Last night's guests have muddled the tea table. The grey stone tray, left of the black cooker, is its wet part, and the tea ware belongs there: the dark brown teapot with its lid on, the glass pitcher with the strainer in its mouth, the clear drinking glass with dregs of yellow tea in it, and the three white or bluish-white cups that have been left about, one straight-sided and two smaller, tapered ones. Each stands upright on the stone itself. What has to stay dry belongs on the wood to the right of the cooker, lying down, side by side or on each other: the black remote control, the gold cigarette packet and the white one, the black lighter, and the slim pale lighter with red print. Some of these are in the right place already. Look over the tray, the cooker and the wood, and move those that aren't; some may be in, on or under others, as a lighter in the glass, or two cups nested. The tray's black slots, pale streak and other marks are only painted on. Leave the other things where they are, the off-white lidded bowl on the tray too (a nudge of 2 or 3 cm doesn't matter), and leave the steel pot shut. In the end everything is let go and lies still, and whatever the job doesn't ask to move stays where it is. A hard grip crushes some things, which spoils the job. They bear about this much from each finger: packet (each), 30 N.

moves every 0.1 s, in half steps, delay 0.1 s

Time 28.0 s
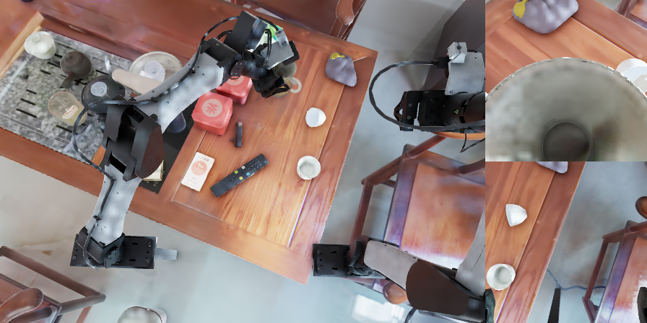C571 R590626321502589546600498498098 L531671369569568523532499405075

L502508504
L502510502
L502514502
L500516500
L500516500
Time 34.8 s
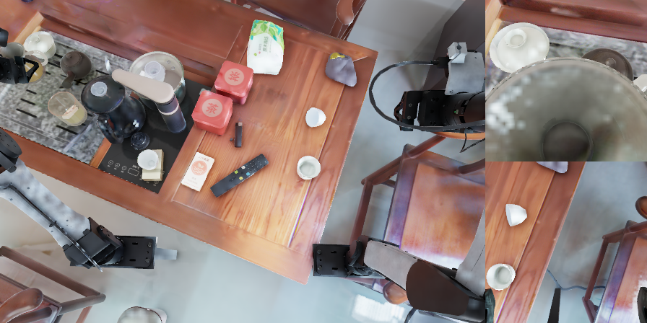C571 R590626321502589546600498498098 L350678384513569571598499482076

L436546530502490500500
L438550528500490498500
L447544524500490498500
L455544519498492496500
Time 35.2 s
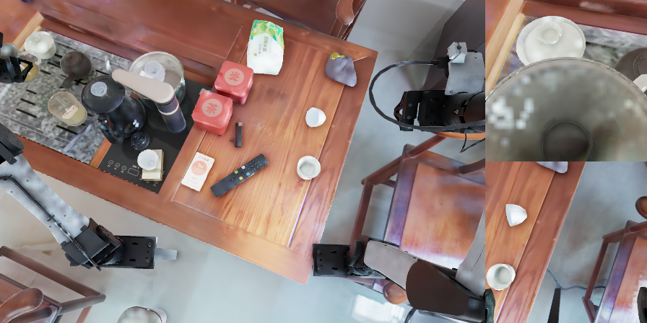C571 R590626321502589546600498498098 L339686390510567573599501486076

L465544512496492496500
L474532508496494496500
L484536499496494494500
L490538497496494494500
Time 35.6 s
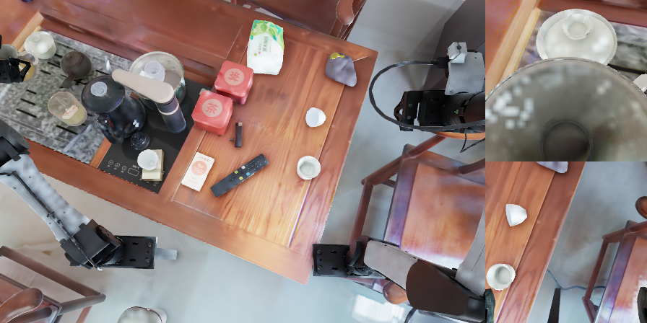C571 R590626321502589546600498498098 L333692394509567574599501487076

L492528497496494496500
L492528499498496496500
L492522499
L490514501
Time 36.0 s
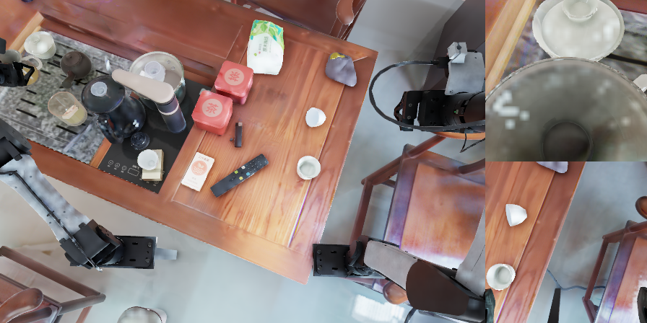C571 R590626321502589546600498498098 L333697393510568573599499488076

L492512501
L492516501
L494518498
L494520498
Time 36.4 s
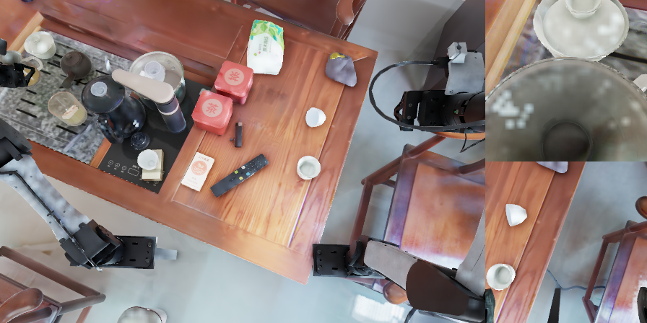C571 R590626321502589546600498498098 L333698393509568573599499488076

L496522496
L498526494
L500530494496496496500
L499532492496496496500
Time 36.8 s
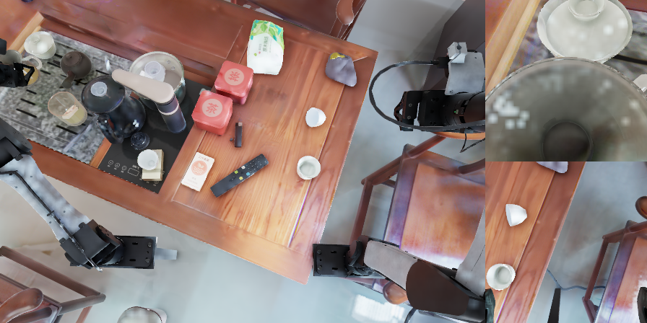C571 R590626321502589546600498498098 L332698394508567574599501488076

L499530492496496496523
L499528492496496496523
L501528492496496496515
L503530488494496494500
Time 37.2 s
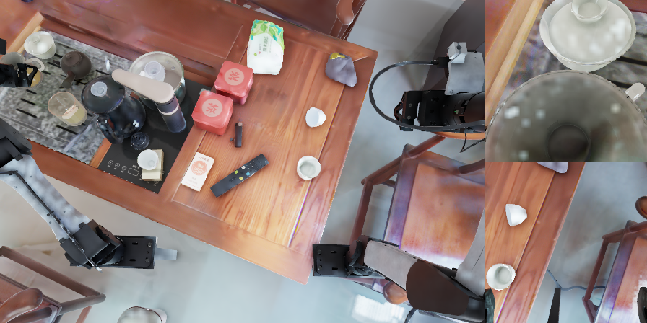C571 R590626321502589546600498498098 L331698395507566575599502488097

L505530488491496493500
L501518490494496494500
L500512494
L500512494
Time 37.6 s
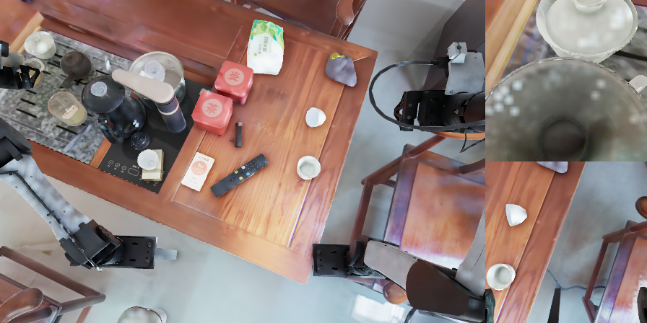C571 R590626321502589546600498498098 L332700394508567574599500489097

L502510494
L502510496
L502508496
L502506498
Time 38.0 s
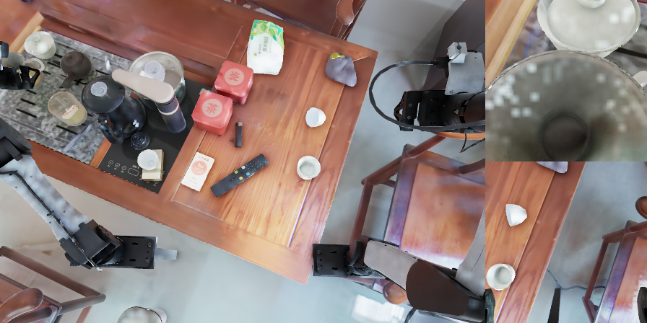C571 R590626321502589546600498498098 L332701393508568573600499490097

hold
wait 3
L499482490
L497466480
L496444466
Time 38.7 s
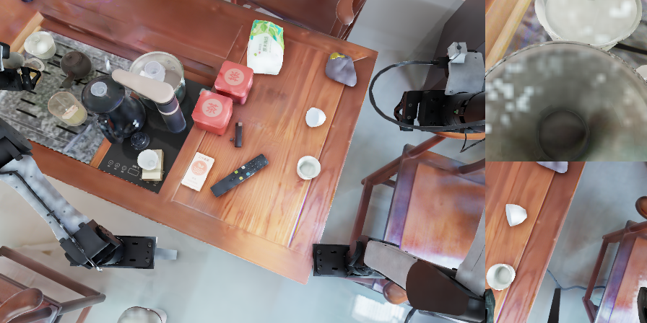C571 R590626321502589546600498498098 L332703392509569572600498491097

L493408458504502504500
L491366455509504507500
L491340456513506511500
L515342449509504511500
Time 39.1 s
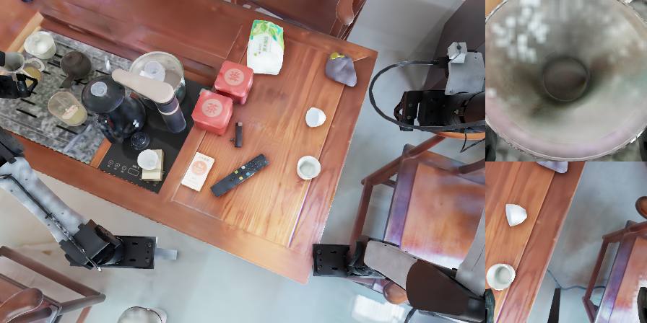C571 R590626321502589546600498498098 L331700384509572569600494493097

L540362437501500508500
L566396437492498507495
L570416443491496509495
L569434449489494509490
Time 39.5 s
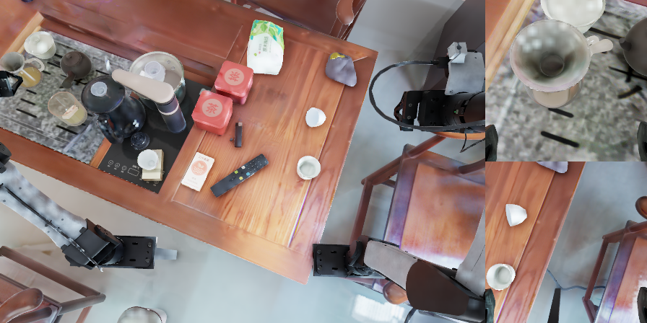C571 R590626321502589546600498498098 L335684374506573568600495496095

L575446459476494508490
L580450463466492508490
L578458463456492507490
L575466457450492505490
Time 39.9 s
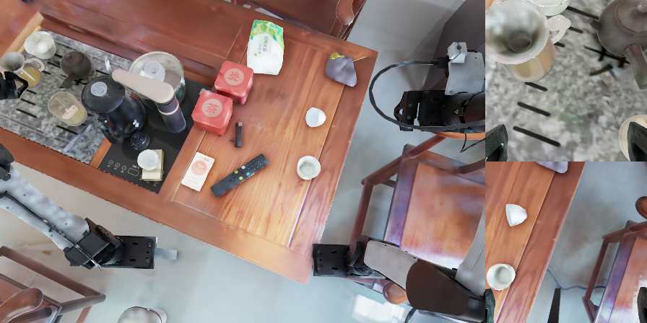C571 R590626321502589546600498498098 L346680368503582557600497499081

L567474457446492504490
L559472458446492506490
L561486460444494504490
L567510455438496498490
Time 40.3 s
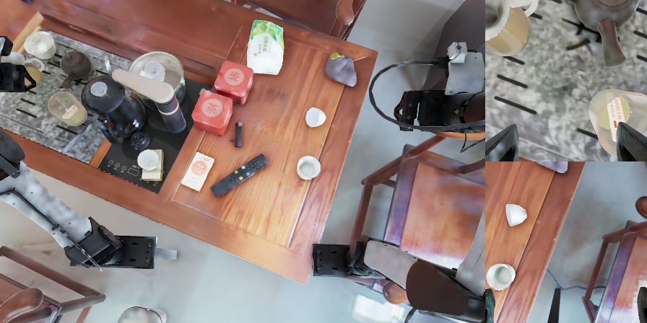C571 R590626321502589546600498498098 L356675365499593537600500501066

L573532453434498496490
L573534453434500496490
L557522456450500497490
L545516461460500499490
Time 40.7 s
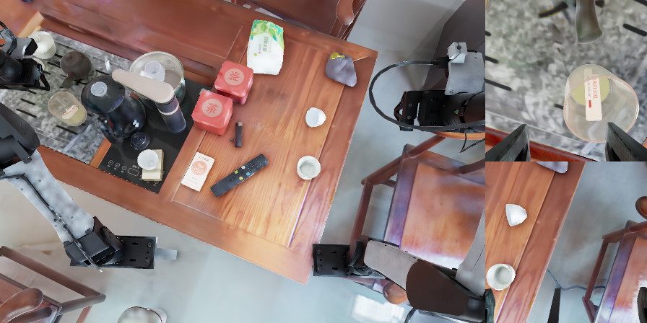C571 R590626321502589546600498498098 L365680364500599511600500500051

L536514464468500500490
L530514474472500502490
L523510478480500501490
L521510485486502501490
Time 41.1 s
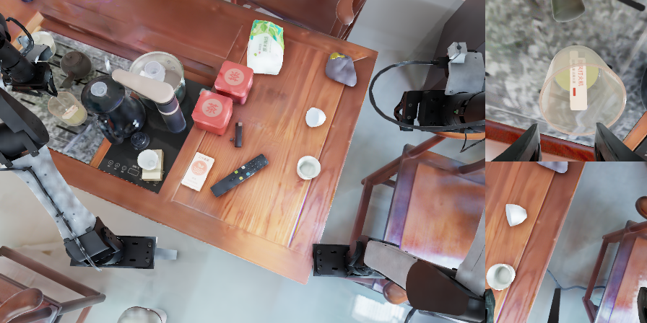C571 R590626321502589546600498498098 L370683361500600497600500500036

L519506487490502501490
L515510487492502501494
L515512489492502501500
L514512493494502500500
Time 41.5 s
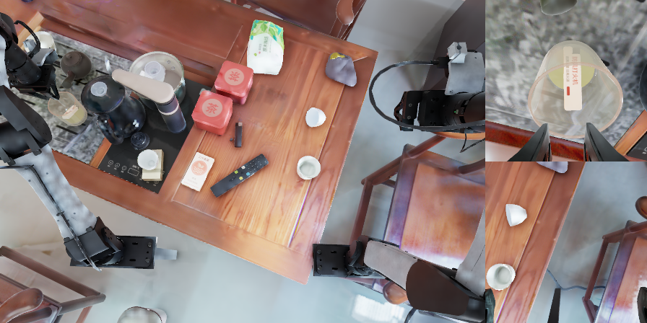C571 R590626321502589546600498498098 L371686360501600493600499500025

L512510497
L510512497
L510508495
L508500497
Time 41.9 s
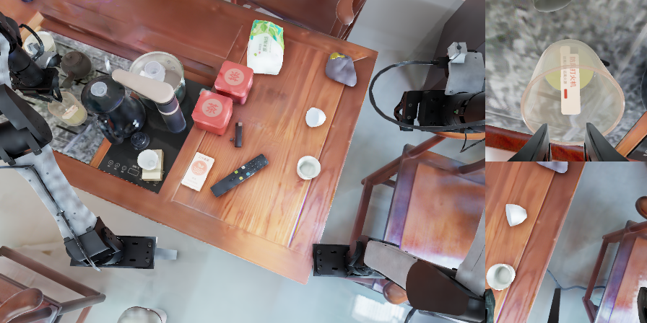C571 R590626321502589546600498498098 L372688360501600492600499499025

L510498495
L510498495
L510498493
L508496495
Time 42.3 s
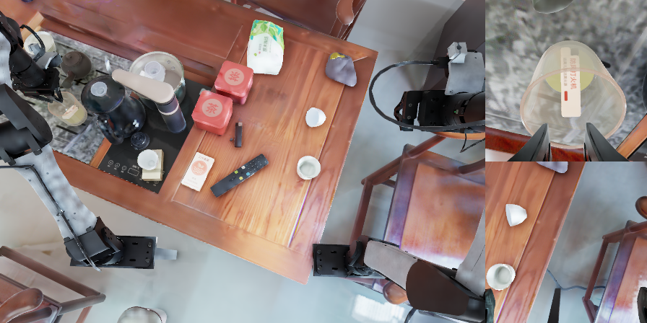C571 R590626321502589546600498498098 L372689360501600492600499499025

L506494496
L502490498
L500490498
L500490498
L500490498
L500490498
L500490498
L500504498498500500500
L502518494494500500500
L502530494490500501500
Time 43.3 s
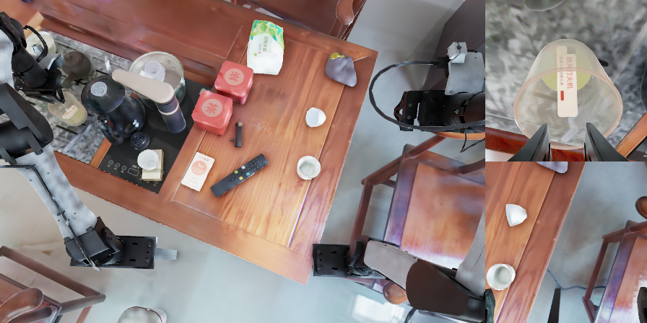C571 R590626321502589546600498498098 L373689359501600490600499499025

L501542492488500501500
L502546494488500499500
L502556494486500499500
L501560492486498497500
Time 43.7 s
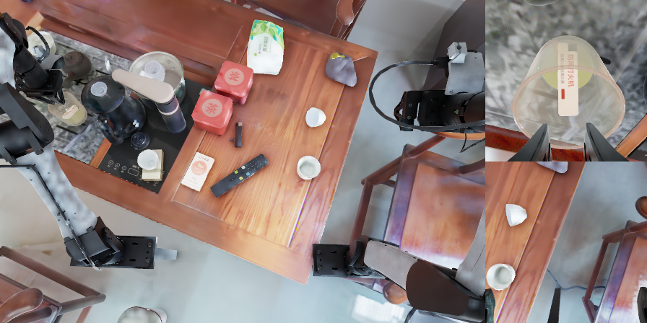C571 R590626321502589546600498498098 L373690359499599488600501499025

L503562492486500497500
L504552494488500497500
L502548496490500499500
L502548498490500499500
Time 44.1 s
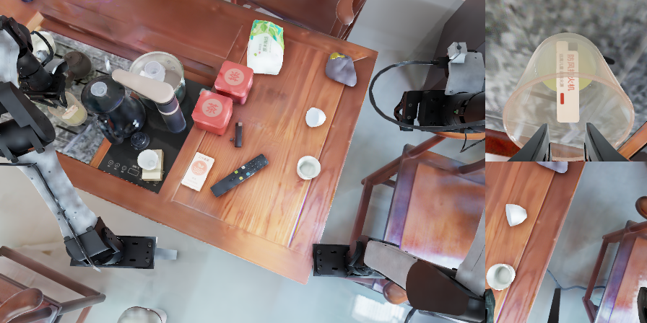C571 R590626321502589546600498498098 L373693358499599485600500499025

L502548498490500499500
L502550498490500497500
L502548498490500497500
L502546498492500497500
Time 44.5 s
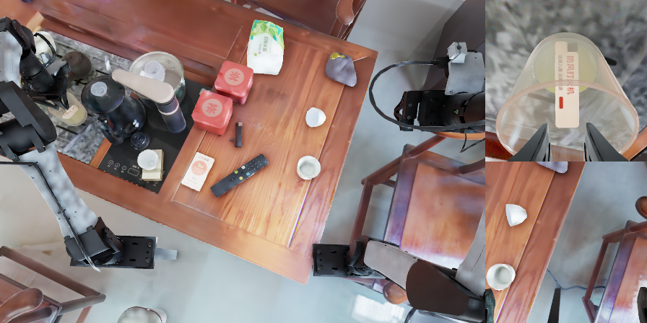C571 R590626321502589546600498498098 L373695357500599483600500499025

L500542500492500499500
L500538500492500499500
L500538500494500498500
L500536500494500498500
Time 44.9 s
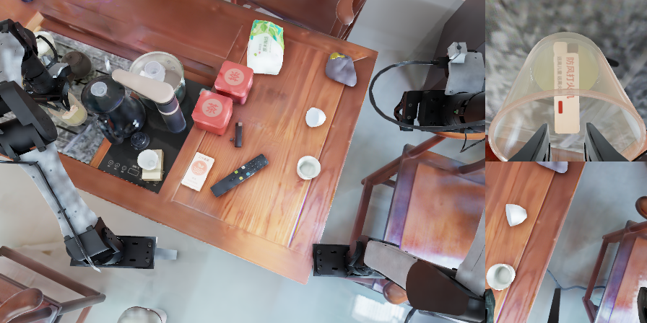C571 R590626321502589546600498498098 L373697357500598481600500500025

L500532502
L500532502
L500532502
L500528502
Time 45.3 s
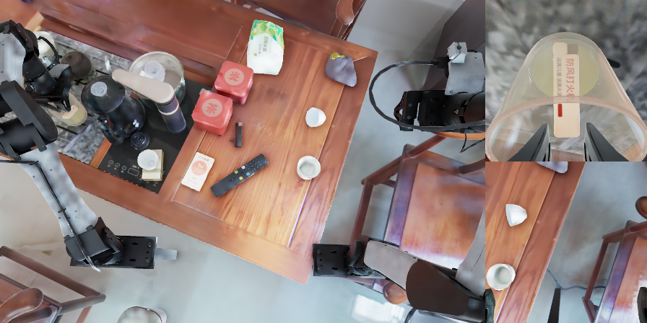C571 R590626321502589546600498498098 L373698357500598480600500500025

L500516504
L498502506
L498496506
L498496504
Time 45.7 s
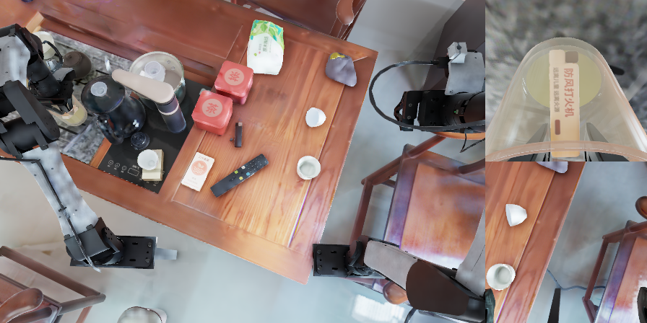C571 R590626321502589546600498498098 L373701357501598478600499499025

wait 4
L500502498
L500506498
L500508496
L500512494
L501514492
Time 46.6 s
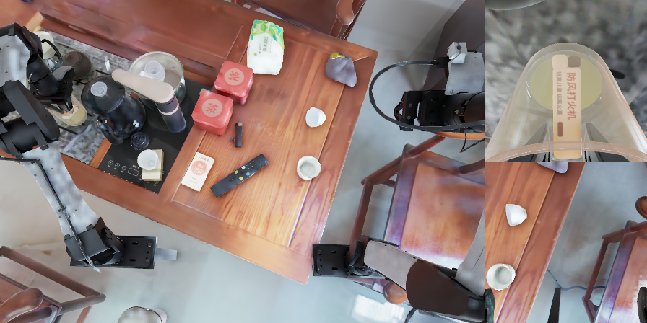C571 R590626321502589546600498498098 L373701357500598479600500499025

L502514494
L500510496
L500508498
L500508498500500500495
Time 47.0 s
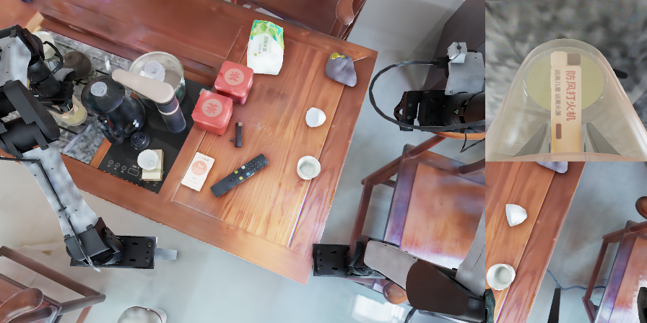C571 R590626321502589546600498498098 L373702357500598478600500499025

L502508498502500498495
L502508496500500498491
L502504496500500498491
L500502498500500500491
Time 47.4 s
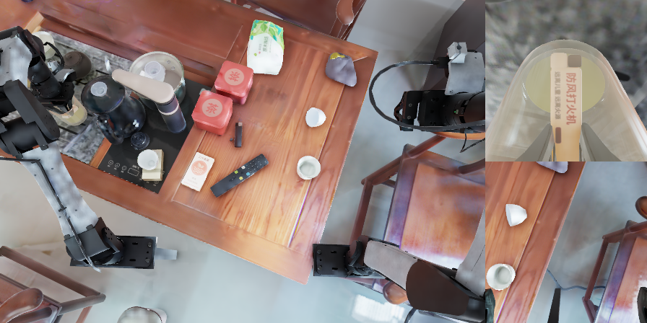C571 R590626321502589546600498498098 L373703357500598478600500499019

L500500500500500500495
L500500500500500500495
L500500500500500500495
L500500500500500500506
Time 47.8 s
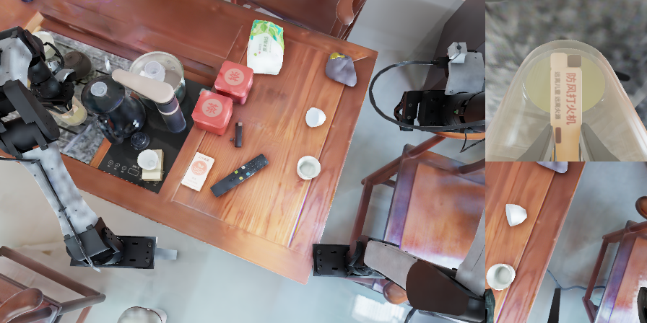C571 R590626321502589546600498498098 L373703357500598479600500499019

L500498500
L500496500498500500500
L500492500
L498490500496500500500
L500486502
L500482502494500500500
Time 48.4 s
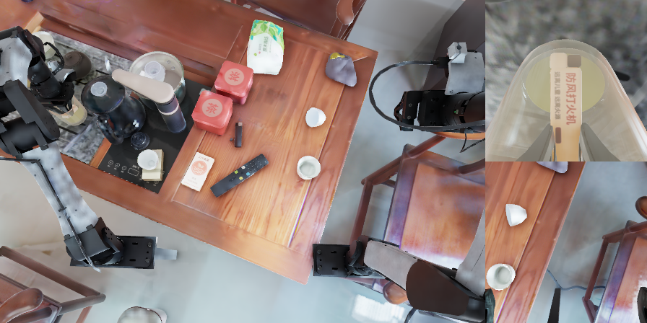C571 R590626321502589546600498498098 L373703357500598479600500499019

L502480498492500499500
L504478496492500499500
L506478494492500499500
L505478492492500499500
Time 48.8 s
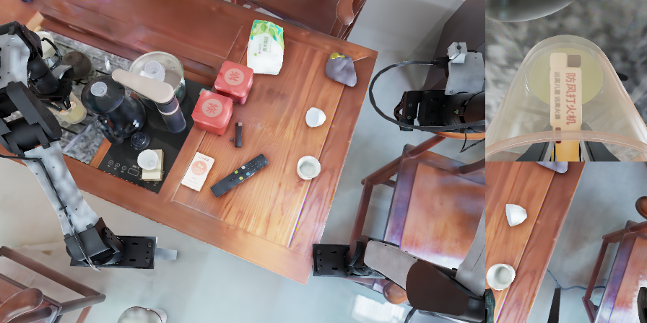C571 R590626321502589546600498498098 L372701358500598478600500499019

L505476490494500498500
L507476489
L507474489496500498500
L505466492498500500500
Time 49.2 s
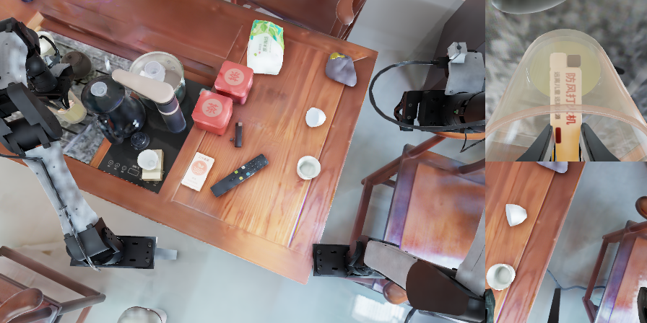C571 R590626321502589546600498498098 L372699358500597478600500499019

L505462492500500500500
L505456492502500500500
L505456492
L505458492
L505458492
L503460492
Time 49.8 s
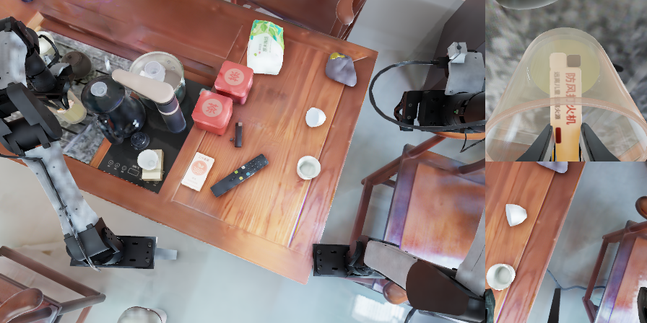C571 R590626321502589546600498498098 L372698358500598478600500499019

L503462492
L503462492
L503464492
L502472494
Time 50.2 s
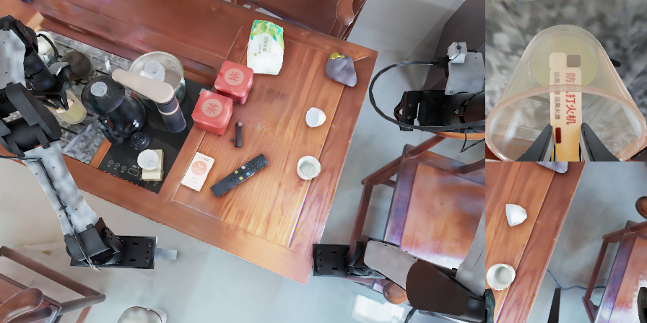C571 R590626321502589546600498498098 L373696358500598478600500499019

L502486498
hold
hold
L500506500
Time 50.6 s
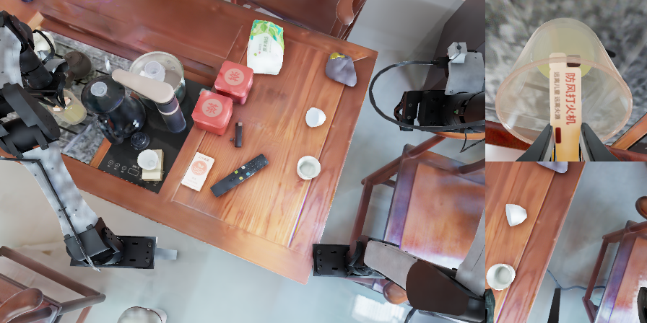C571 R590626321502589546600498498098 L373692357499598479600501499019

L502506498
L502508498
L502508498
L502508498
L502508498
L502508498
L500508498
L501490492510500499500
L501472488520500499500
L497442486538500499500
